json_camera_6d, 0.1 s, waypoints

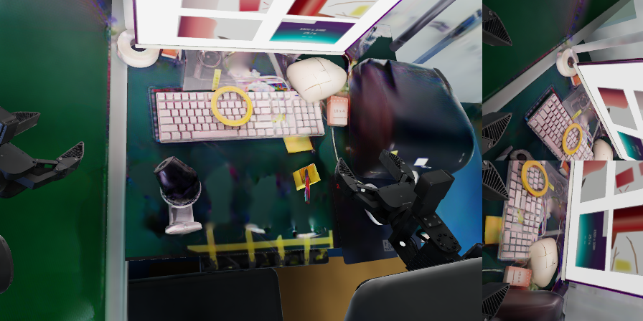R 247 -13 786, -31 -69 66, 95 -17 27, 97. L -314 -49 659, 23 -44 87, 82 56 7, 84. Camera 872, 24 -27 -93
{"right": {"position": [0.247, -0.013, 0.786], "rotation": [0.074, -0.705, -0.705, 0.949, -0.168, 0.267], "gripper": 0.097}, "left": {"position": [-0.314, -0.049, 0.659], "rotation": [0.519, -0.696, -0.496, 0.823, 0.564, 0.069], "gripper": 0.084}}

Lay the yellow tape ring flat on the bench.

{"right": {"position": [0.245, -0.001, 0.795], "rotation": [0.073, -0.713, -0.698, 0.947, -0.169, 0.271], "gripper": 0.091}, "left": {"position": [-0.284, -0.055, 0.676], "rotation": [0.548, -0.682, -0.484, 0.798, 0.600, 0.059], "gripper": 0.073}}
